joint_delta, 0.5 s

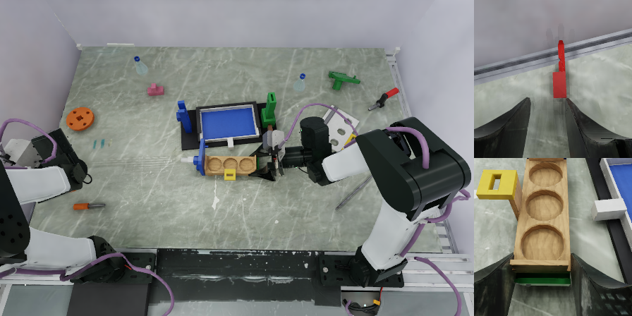R joints 22 115 36 43 -64 -33, 276 -41 24, 0 97 -25, 100 0 1, 52. L joints 24 92 25 20 -44 -32, 234 524 23, 17 84 -52, 97 -23 -5, 36. Camera 1 -1 720, 39 1 -92, 1 -100 0

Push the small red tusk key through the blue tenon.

R500500500500500500459 L513532500565529514499
